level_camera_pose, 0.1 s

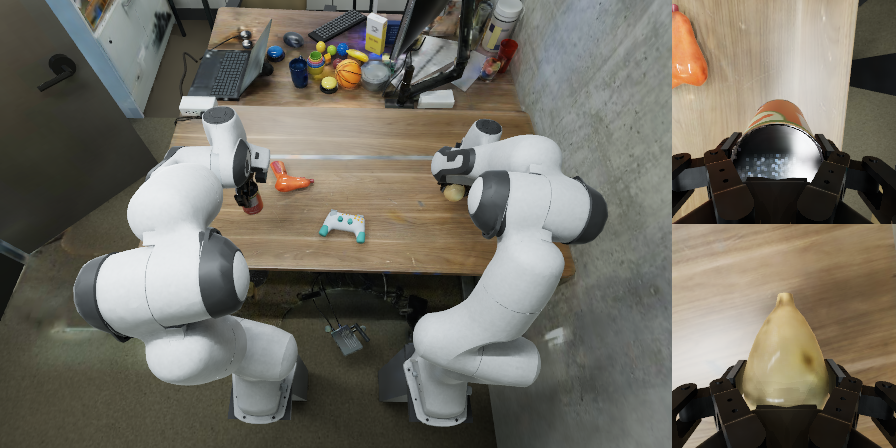R 417 1072 688, 1 100 1, 97 -1 -26, 66. L -255 929 582, 0 100 0, -3 0 -100, 63. Camera 1156, 0 89 46, 100 -1 0
R604768422501600501597499474066 L436732396500600500497500400063

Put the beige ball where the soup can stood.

R595766422500600500594500466026 L436732396500600500497500400023
